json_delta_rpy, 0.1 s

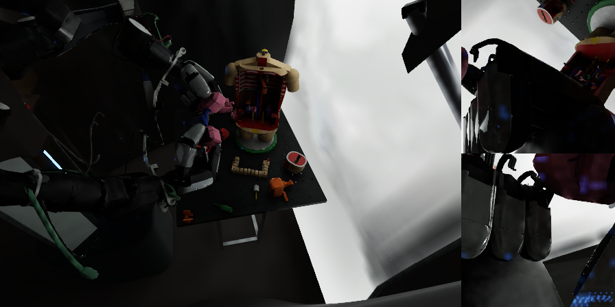R 381 -184 257, 80 7 59, -57 -20 80, 41, tips 50 111 75, 54 47 80, 28 80 14, 41 79 -2, 54 79 -14. L 411 -103 294, 63 -73 27, 57 20 -80, 39, tips 38 -107 75, 38 -41 77, 23 -73 15, 37 -72 0, 52 -72 -12. Camera 352 -564 630, 14 64 -76, 97 -23 -2

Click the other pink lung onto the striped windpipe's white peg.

{"right": {"position": {"x": 0.5, "y": -0.7, "z": 0.1}, "rotation": {"roll": 0.3, "pitch": -0.3, "yaw": 0.6}, "grip": 0.26}, "left": {"position": {"x": 0.6, "y": 2.8, "z": 1.2}, "rotation": {"roll": -0.1, "pitch": -0.2, "yaw": 0.3}, "grip": 0.23}}
